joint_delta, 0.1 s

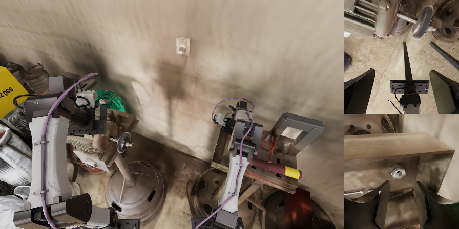R joints -21 146 113 -42 -13 -88, 510 -402 954, 33 11 -94, 89 -37 27, 41. L joints 12 84 109 -87 6 10, 269 256 1309, 47 -1 -88, 0 -100 1, 87. Camera -92 -43 1823, 65 1 -76, -1 -100 -2

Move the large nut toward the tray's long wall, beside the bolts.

R504505504494476501501
